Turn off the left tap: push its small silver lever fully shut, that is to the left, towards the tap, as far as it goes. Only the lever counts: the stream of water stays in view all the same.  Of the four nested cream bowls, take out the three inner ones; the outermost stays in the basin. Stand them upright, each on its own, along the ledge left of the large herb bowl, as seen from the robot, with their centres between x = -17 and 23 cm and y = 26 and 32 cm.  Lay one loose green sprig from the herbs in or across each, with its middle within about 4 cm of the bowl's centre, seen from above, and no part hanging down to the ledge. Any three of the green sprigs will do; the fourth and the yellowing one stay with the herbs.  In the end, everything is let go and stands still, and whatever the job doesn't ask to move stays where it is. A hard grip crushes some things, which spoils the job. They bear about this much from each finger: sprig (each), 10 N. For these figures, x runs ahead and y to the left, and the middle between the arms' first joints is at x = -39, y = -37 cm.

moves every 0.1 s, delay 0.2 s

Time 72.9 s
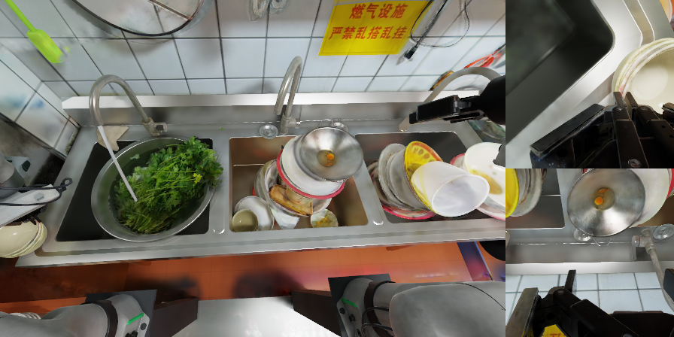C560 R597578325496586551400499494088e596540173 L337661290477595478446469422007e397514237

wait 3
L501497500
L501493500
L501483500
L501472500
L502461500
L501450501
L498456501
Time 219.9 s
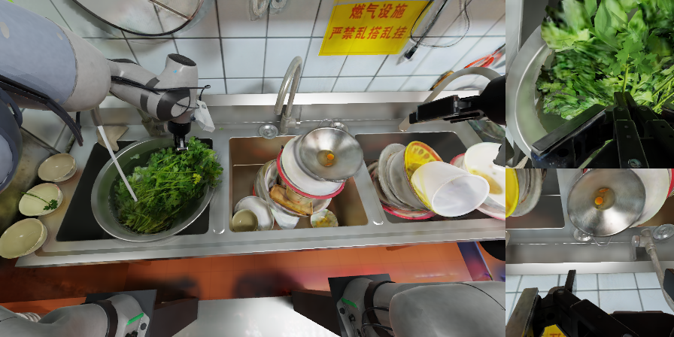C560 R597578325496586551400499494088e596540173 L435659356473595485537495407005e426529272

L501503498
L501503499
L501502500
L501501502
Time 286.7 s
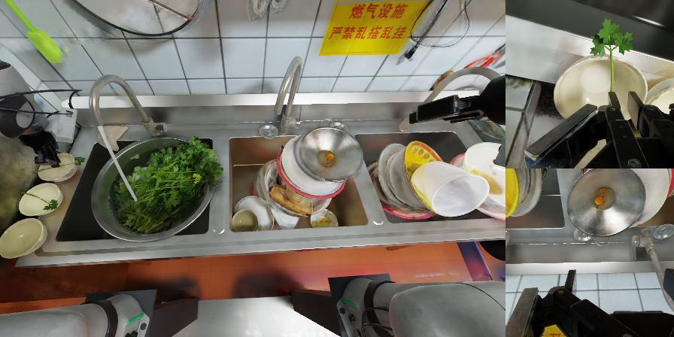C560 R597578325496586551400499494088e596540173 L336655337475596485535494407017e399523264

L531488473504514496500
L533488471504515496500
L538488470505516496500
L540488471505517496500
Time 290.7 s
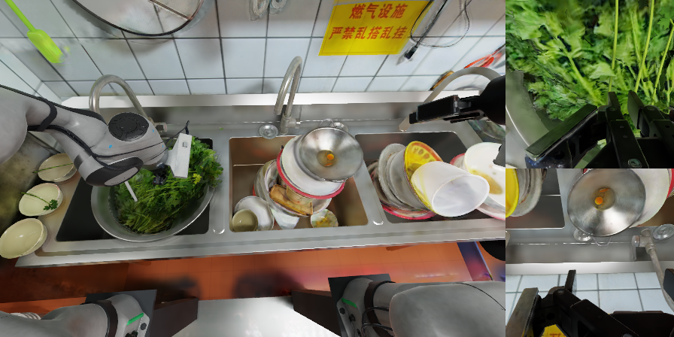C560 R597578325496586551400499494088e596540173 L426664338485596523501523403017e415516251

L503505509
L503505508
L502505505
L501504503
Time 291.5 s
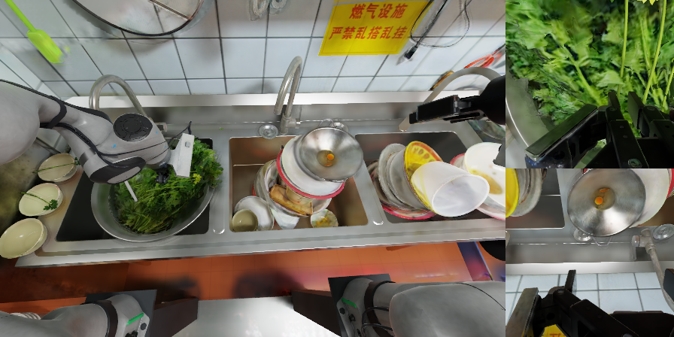C560 R597578325496586551400499494088e596540173 L428666340485596524499524403017e416518255

L499497499
L499497499
L499497499
L499497499
L499497499
L499497499
L499497499
L499497499
L499498498
L499499497
L499501497
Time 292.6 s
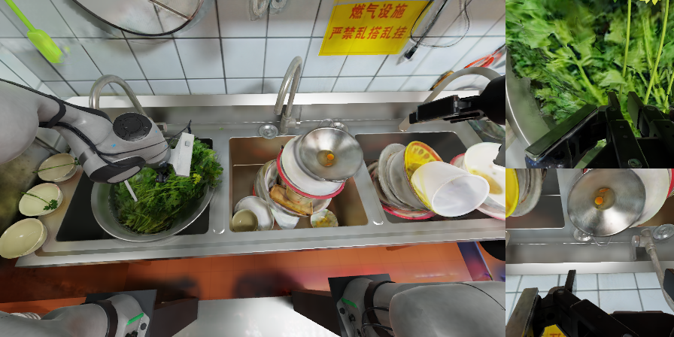C560 R597578325496586551400499494088e596540173 L428665341486596525499525403017e416518255

L499501496
L500501497
L500500498
hold
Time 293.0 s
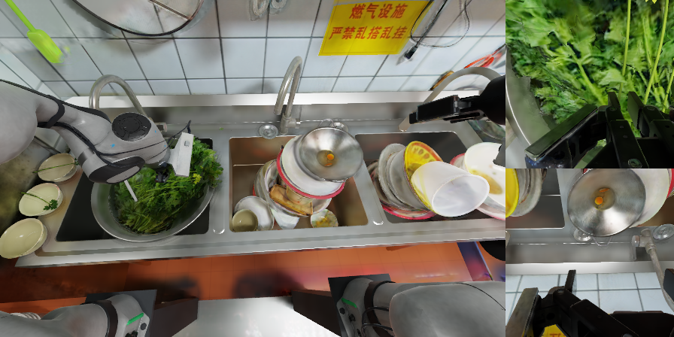C560 R597578325496586551400499494088e596540173 L427666340486596525499525403017e416518254

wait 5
L501504499
L502507499499501501500
L502508500
L503510500500502501500
L504513501
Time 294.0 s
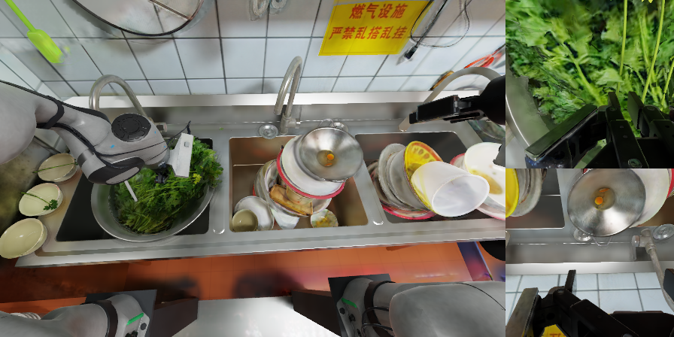C560 R597578325496586551400499494088e596540173 L427666340485596524499524403017e416517254

L505514501500502501500
L505514502
L505513503
L505511504
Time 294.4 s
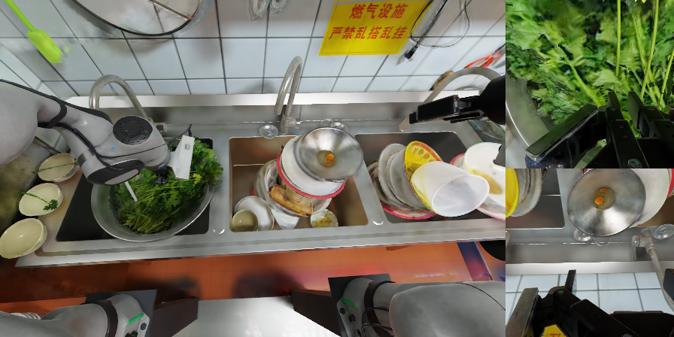C560 R597578325496586551400499494088e596540173 L427666339485596525496525403017e416518254

L505510505
L505510505
L505509506
L503507506
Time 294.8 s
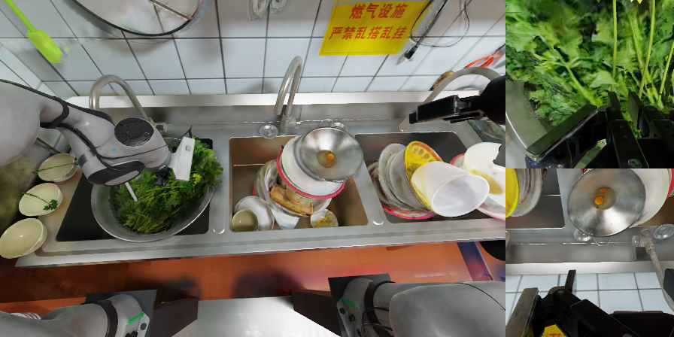C560 R597578325496586551400499494088e596540173 L428667338485596525496524403017e416518256

L501505506
L500502504
L499499502
L499497500
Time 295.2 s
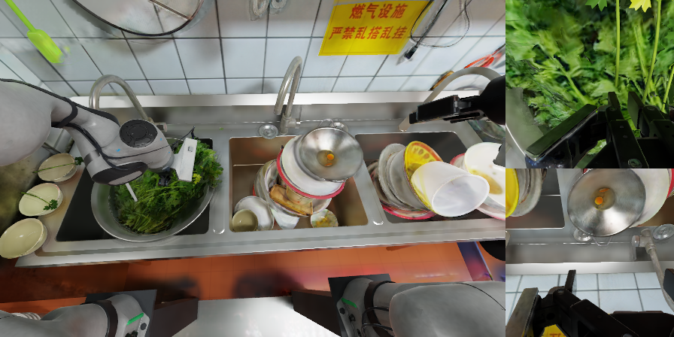C560 R597578325496586551400499494088e596540173 L429670339485596524496524403017e417519258

L500496499
L500497498
L500497498
L500497498
L500497498
L500497498
L500497498
L500497498
L499497498
L499498497
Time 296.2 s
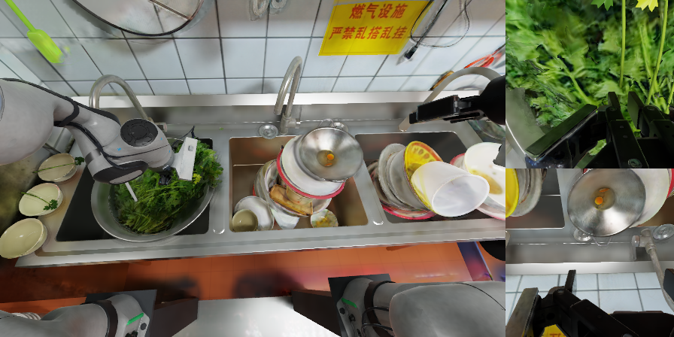C560 R597578325496586551400499494088e596540173 L429670341485596525496525403017e417519259

L499499497
L499500497
L499501498
hold
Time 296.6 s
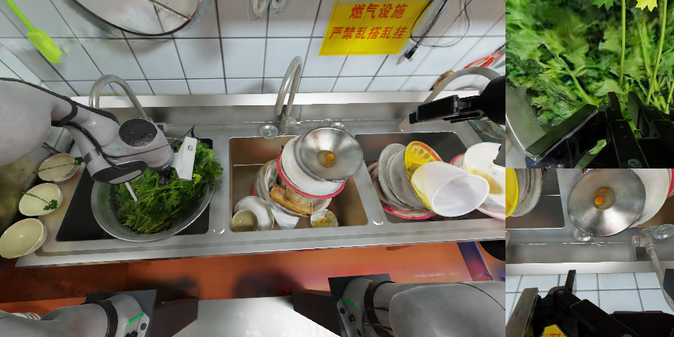C560 R597578325496586551400499494088e596540173 L429669340485596525496525403017e417519258

hold
L499502501
L499503501
L499505502
L498506502
L498508503
L498509503
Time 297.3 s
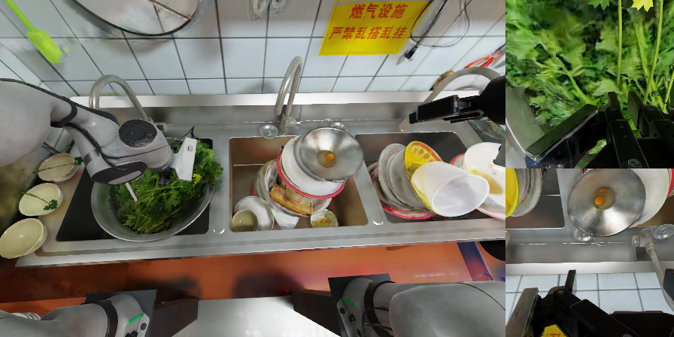C560 R597578325496586551400499494088e596540173 L429669340485596525496525403017e417519258

L498511504
L499512504
L500514504
L501515505
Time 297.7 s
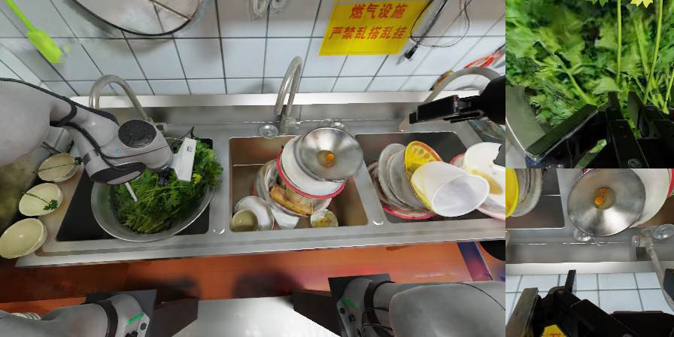C560 R597578325496586551400499494088e596540173 L428669340485596525495525403017e417519258

L501515506
L502515507
L502515508
L502515508
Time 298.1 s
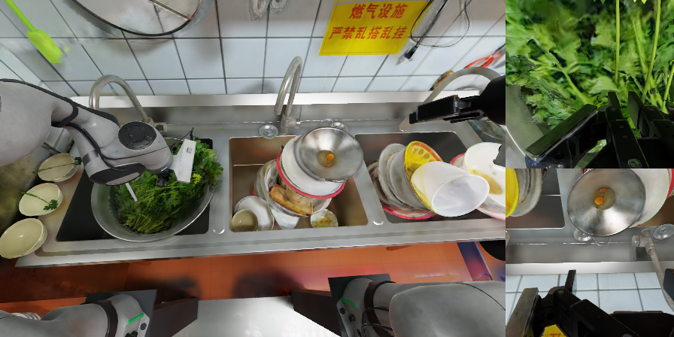C560 R597578325496586551400499494088e596540173 L427670339484596525496525403017e417519259

L502515508
L502515507
L502514507
L500500500
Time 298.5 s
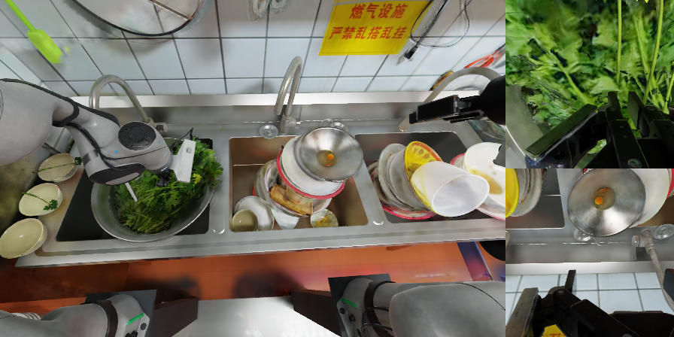C560 R597578325496586551400499494088e596540173 L427671339484596525496525403017e417520259

L500500500
hold
hold
hold
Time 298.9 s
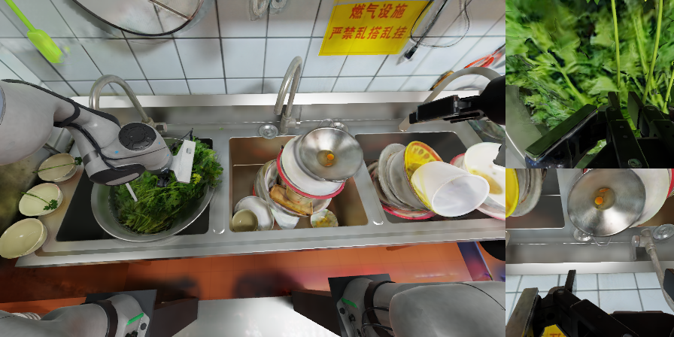C560 R597578325496586551400499494088e596540173 L427671339485596525496525403017e417520260

hold
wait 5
L504500500499499500493
L507500501499498500493
L509501503499498500493
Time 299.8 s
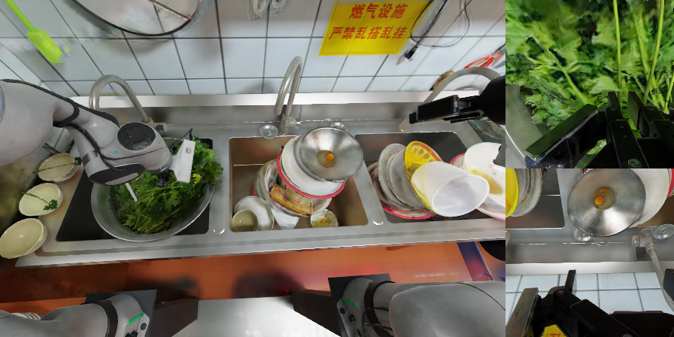C560 R597578325496586551400499494088e596540173 L427671339485596525496525403017e417520260

L509502506
L507501509500502500500
L505499512500504500500
L505500516500505500500
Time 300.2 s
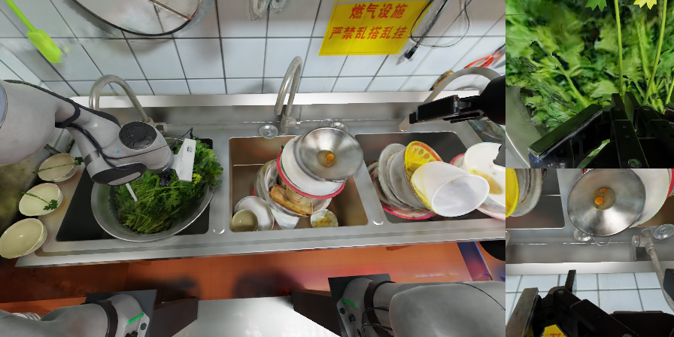C560 R597578325496586551400499494088e596540173 L428671340485596525499525403010e417520260

L504502518500506500500
L503504519500507499500
L503506520500508499500
L503506521500509498500
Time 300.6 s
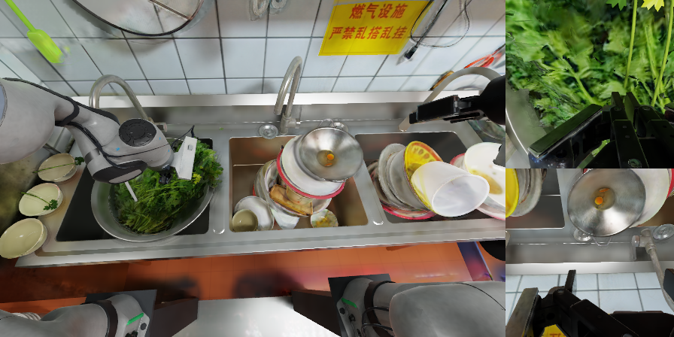C560 R597578325496586551400499494088e596540173 L429670342486596526494525403010e417520260

L503504523501509498500
L503502524501507498500
L503502523501507498500
L504504520500508499500
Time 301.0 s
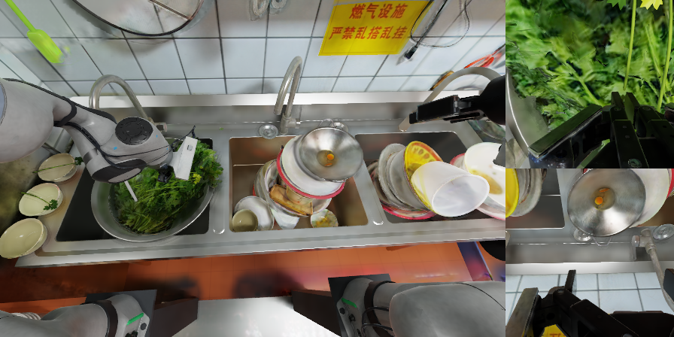C560 R597578325496586551400499494088e596540173 L429669345490596528486526404010e416520261

L504504519501507498500
L504504518501505499500
L504505516500503499500
L504505515
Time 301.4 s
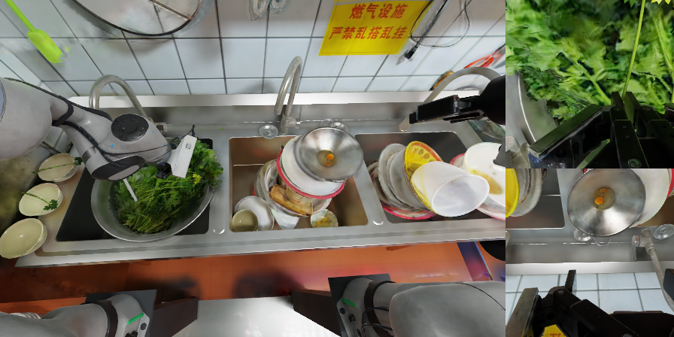C560 R597578325496586551400499494088e596540173 L429669346492596528481526405010e416521261

L504504515
L500500500500500500500
hold
hold
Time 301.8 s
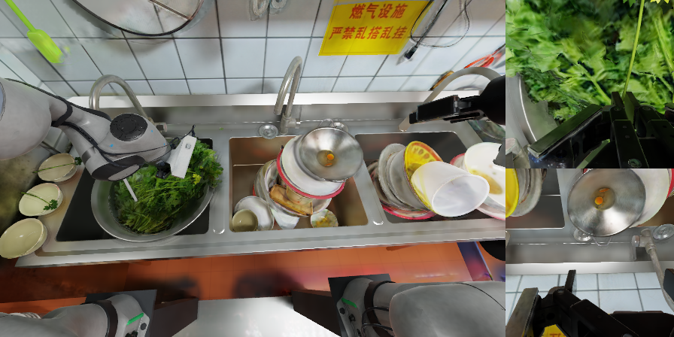C560 R597578325496586551400499494088e596540173 L429669347492596528480526406010e415521262

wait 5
L500499503500499497500
L501499505499499493500
L501498508499499491500
L502498510499501490500
L503497512500505492500
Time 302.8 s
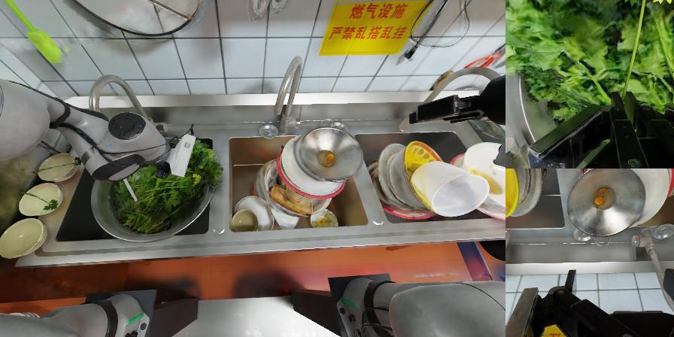C560 R597578325496586551400499494088e596540173 L429669347496596527483526405010e414521262

L504498512500508495500
L505500511500510497500
L507501512500511498500
L508501513500512499500
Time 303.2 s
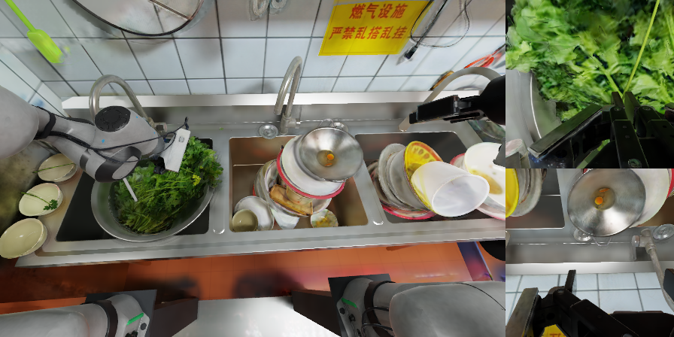C560 R597578325496586551400499494088e596540173 L429667350502596527481527406010e410521262

L508502515500512499500
L508503516500513499500
L507503516499513500500
L507504515498513501500
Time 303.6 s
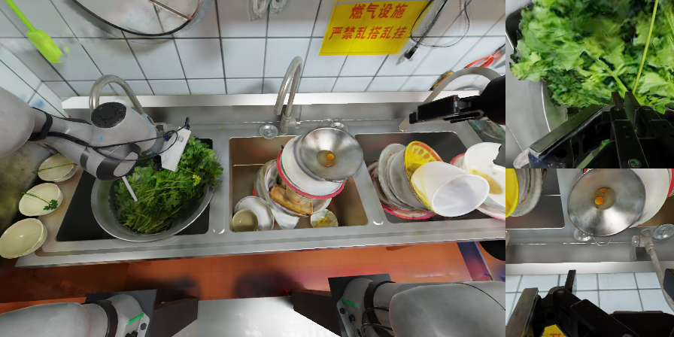C560 R597578325496586551400499494088e596540173 L430665352505596528471528409010e408521262

L507504514497512501500
L507504511497509501500
L507504511497509501500
L507504511497509501500
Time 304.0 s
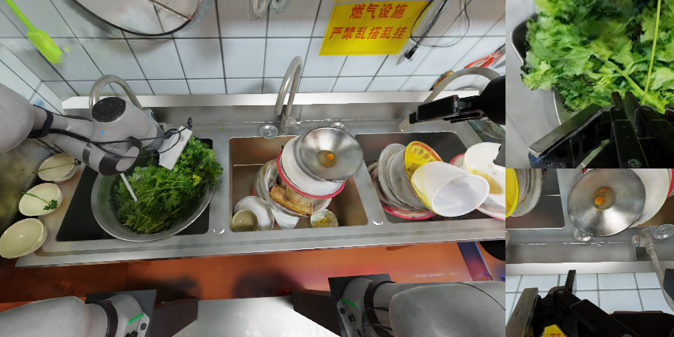C560 R597578325496586551400499494088e596540173 L431664356507596528458528413010e406522263

L506504509497508501500
L507504510497508501500
L507504510497509501500
L507504509497508501500
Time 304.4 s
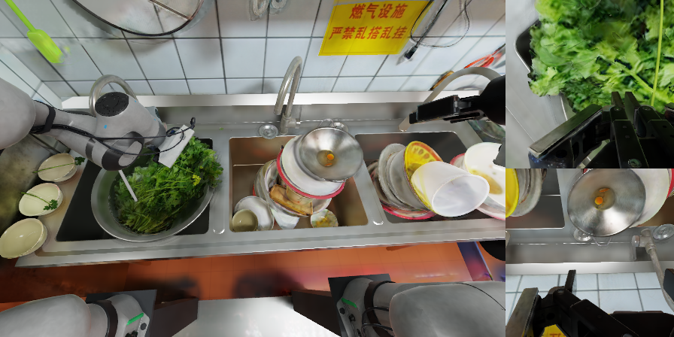C560 R597578325496586551400499494088e596540173 L432664357506596527452526416010e406522264

L506504508497506500500
L505505506497504499500
L504505504498503499500
L504506503498502498500
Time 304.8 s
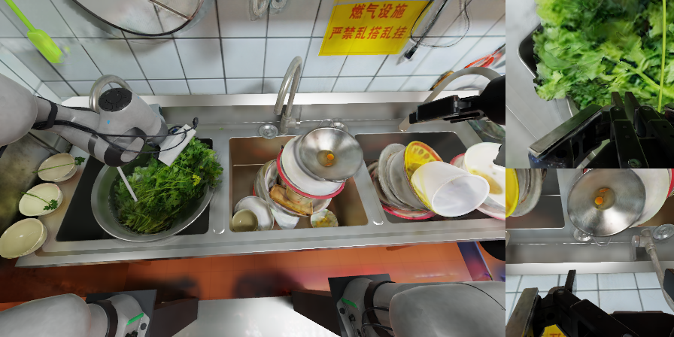C560 R597578325496586551400499494088e596540173 L433664359506596526447525419010e405523265

L504506503498501498500
L504505503
L504505503
L503504502
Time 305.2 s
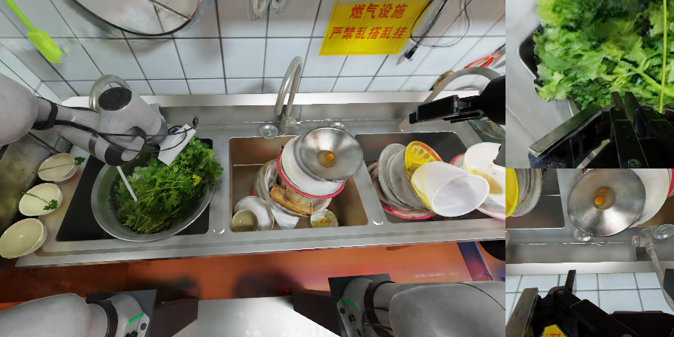C560 R597578325496586551400499494088e596540173 L433664359507597525446525419010e405523265

L502502501
hold
hold
hold
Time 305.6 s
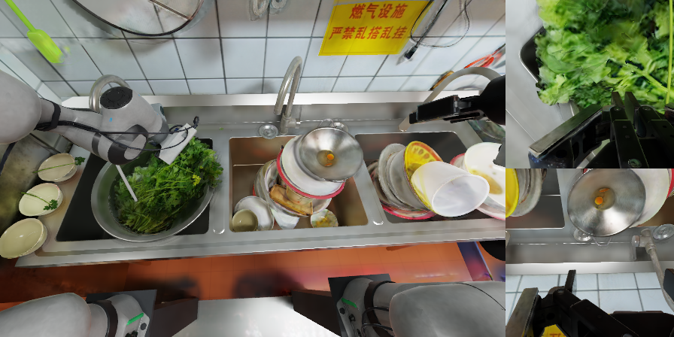C560 R597578325496586551400499494088e596540173 L434665360508597524446524420010e404524267

hold
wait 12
L499495494500500501510
L499489490500500501510
L500489484500499499510
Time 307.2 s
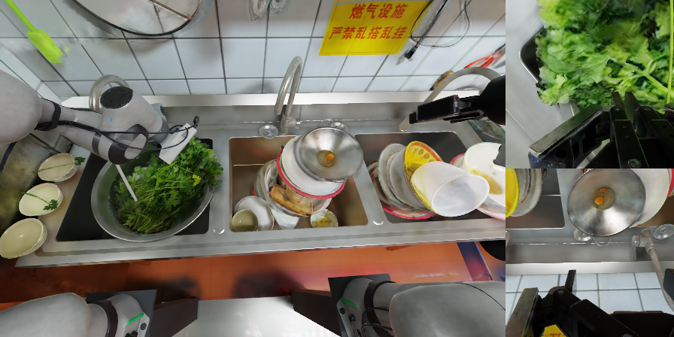C560 R597578325496586551400499494088e596540173 L434665360508597524446524419010e404524267

L498490480501498498500
L495492480502496497500
L494495481503495496500
L495496483504495496500
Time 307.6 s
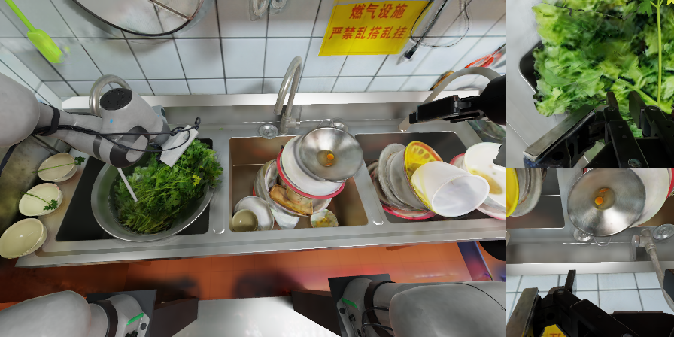C560 R597578325496586551400499494088e596540173 L436664355510597522448524418020e405523265

L496497485504495496500
L496496489505496496500
L496494495504497498500
L495493498504497499500
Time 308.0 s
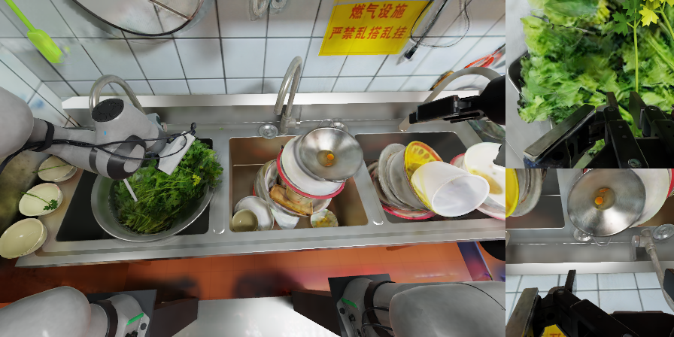C560 R597578325496586551400499494088e596540173 L437666349514596522453526416020e404521262

L495493499504497499500
L496493499505497499500
L496493497505497498500
L495493497504497498500
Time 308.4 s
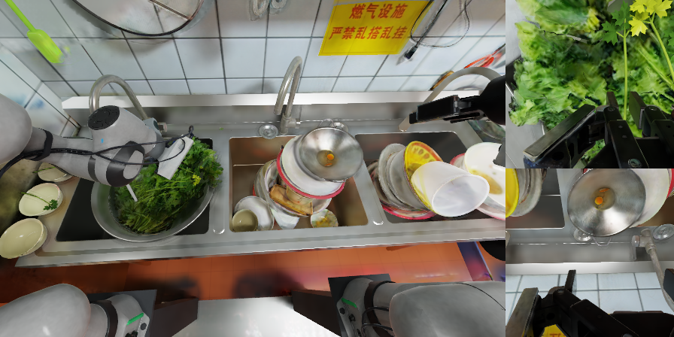C560 R597578325496586551400499494088e596540173 L437667346516596523456528415020e404521261

L495492500504498499500
L493492504504499500500
L494492507504499501500
L495491508504500501500
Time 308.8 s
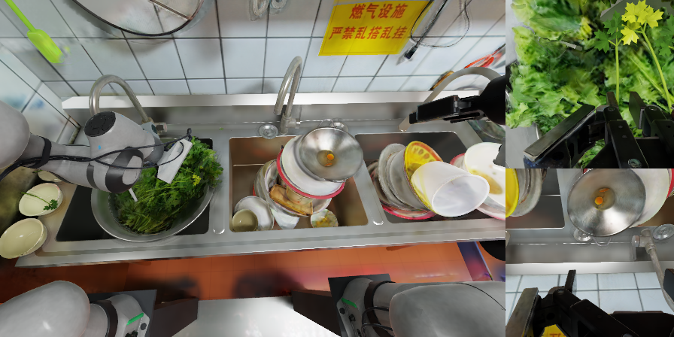C560 R597578325496586551400499494088e596540173 L438667343518595524459529414020e403521261

L495491508504500501500
L495492506503500501500
L496494504
L497497502
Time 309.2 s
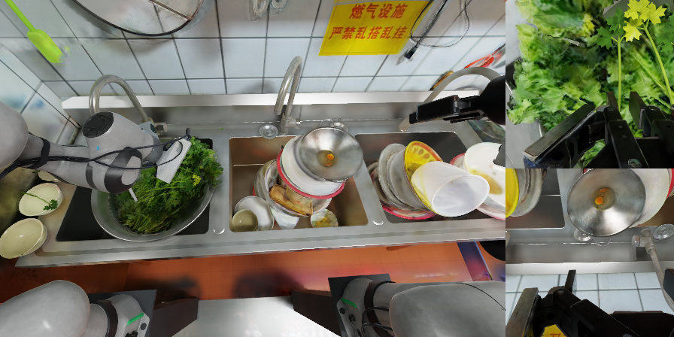C560 R597578325496586551400499494088e596540173 L437666345518595526459532414020e403520260

hold
hold
hold
hold
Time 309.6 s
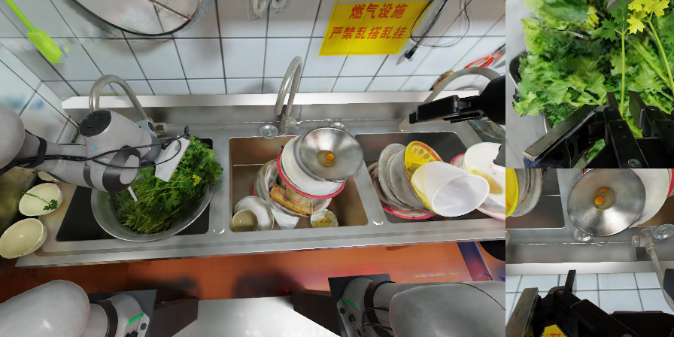C560 R597578325496586551400499494088e596540173 L436665345517595527459532415020e403520259

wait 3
L501503501
L502507501
L502510502
L503514503
L505517503
L507520504
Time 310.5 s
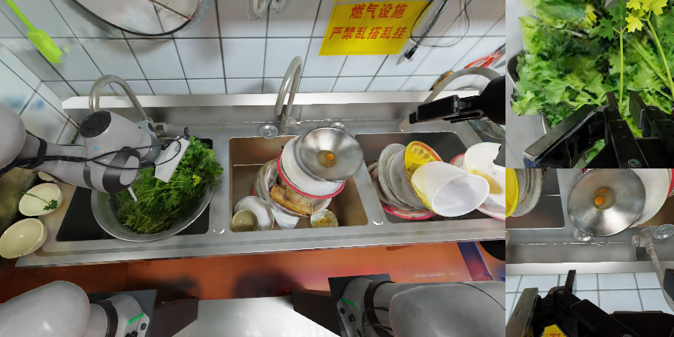C560 R597578325496586551400499494088e596540173 L436665345517595527459532415020e404520260

L507519504
L507518505
L506515506
L505514507
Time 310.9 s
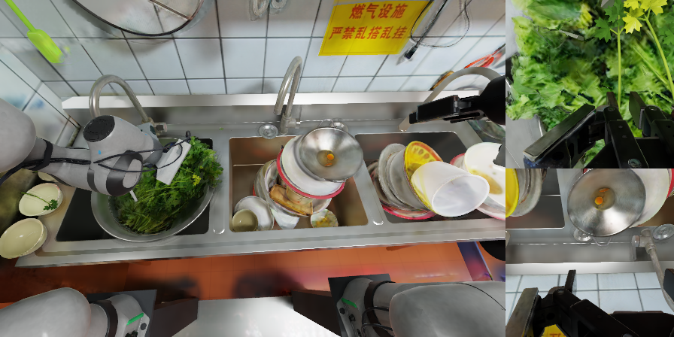C560 R597578325496586551400499494088e596540173 L436668345517595528458532415020e405521262

L506511510
L507508511
L508504513
L508502514
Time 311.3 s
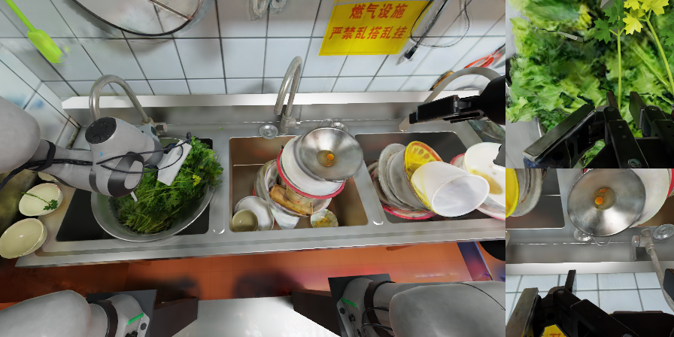C560 R597578325496586551400499494088e596540173 L436669345517594528458533415020e406522263

L509504514498502500500
L510507513498504501500
L510508513499506501500
L509508513499508502500
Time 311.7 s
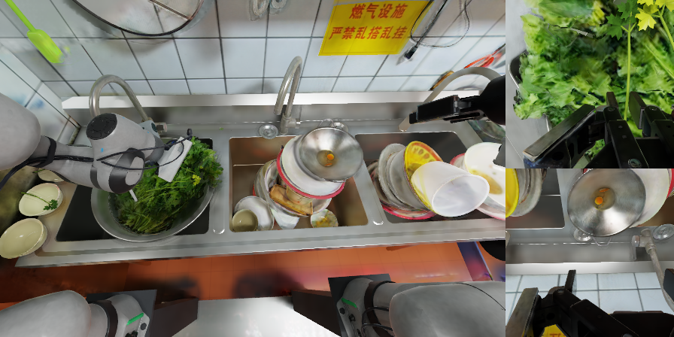C560 R597578325496586551400499494088e596540173 L437667348517594529458534416020e406522263

L507510513499510503500
L505510514499511503500
L504511514499511503500
L505512515499511503500
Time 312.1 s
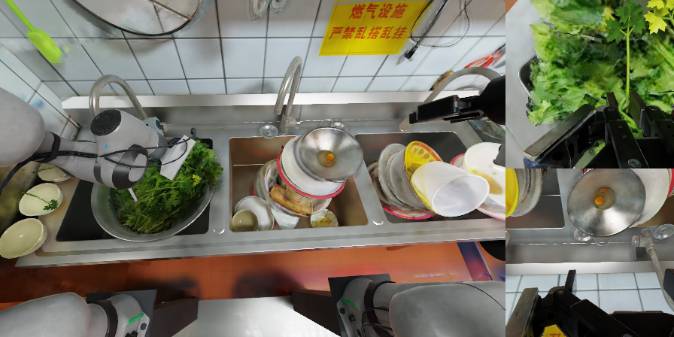C560 R597578325496586551400499494088e596540173 L439666351517594530451534420020e406522264

L505514514499511503500
L505512514499511503500
L506511513499511503500
L506511513499511503500
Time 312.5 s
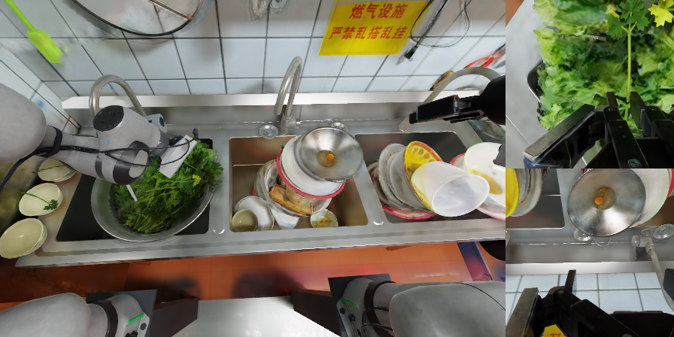C560 R597578325496586551400499494088e596540173 L440666353517594530444534424020e406523265

L506510513499511503500
L507510513499511503500
L506510510499508502500
L506511508498505501500
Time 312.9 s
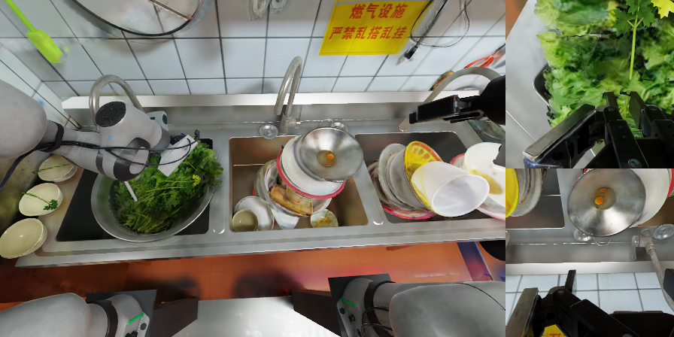C560 R597578325496586551400499494088e596540173 L440665355517594530436533430020e406523265

L505512506498504501500
L505512504498503501500
L500500500500500500500
hold
